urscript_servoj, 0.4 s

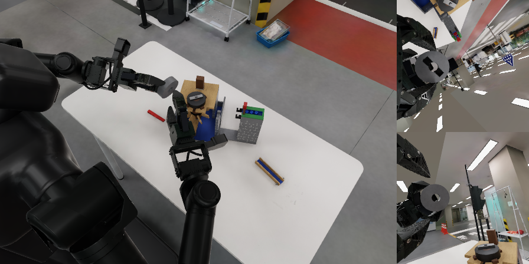R joints 3 -45 18 -119 -140 28 6, 404 -33 320, 52 83 21, -6 28 -96, 93. L joints -33 62 -53 -126 116 7 -6, 420 -17 326, 43 -90 0, -45 -21 87, 74. Camera 17 -490 976, 42 37 -83, 65 -76 -1
servoj([0.0587, -0.7777, 0.3128, -2.0725, -2.4493, 0.4862, 0.1033]) # right
rq_move(3) # right
servoj([-0.5819, 1.0848, -0.9245, -2.2008, 2.0278, 0.1236, -0.1120]) # left
rq_move(56) # left

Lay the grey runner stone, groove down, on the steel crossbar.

servoj([0.0144, -0.7281, 0.3514, -2.0692, -2.4381, 0.4534, 0.0700]) # right
rq_move(167) # left
